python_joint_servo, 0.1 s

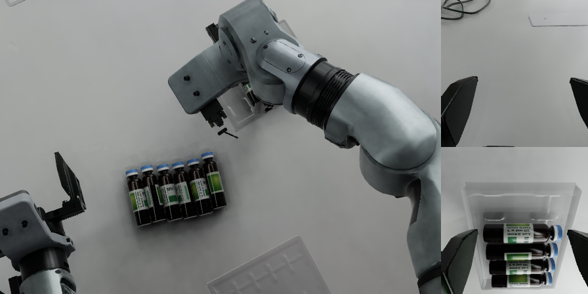R joints -86 -29 72 48 -1 21 74, 360 -126 30, 2 0 -100, 100 6 2, 77. L joints -16 9 6 -21 -8 40 -5, 358 155 71, 94 -10 -32, -10 -99 3, 82. Camera 153 8 848, 17 -8 -98, -44 -90 0
right.servo_j([-1.504, -0.515, 1.259, 0.835, -0.013, 0.372, 1.288])
right.gripper.move(0.077)
left.servo_j([-0.284, 0.159, 0.111, -0.373, -0.139, 0.703, -0.086])
left.gripper.move(0.082)

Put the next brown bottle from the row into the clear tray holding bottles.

right.servo_j([-1.503, -0.526, 1.259, 0.806, -0.011, 0.392, 1.292])
right.gripper.move(0.082)
